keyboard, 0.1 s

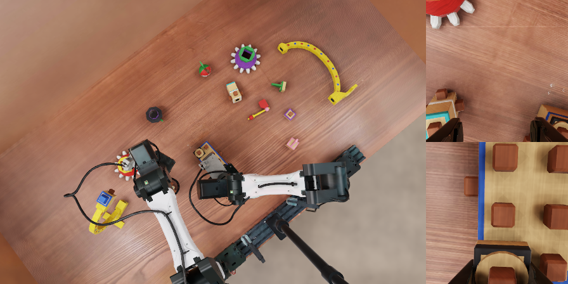R 19 1224 1, -20 96 21, 75 1 66, 30. L -170 1112 29, -11 97 20, 52 -11 85, 39. Camera 1273, 0 100 9, 100 0 0

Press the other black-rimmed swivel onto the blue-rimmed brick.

R> a3 r4 j1 x30 L> x1
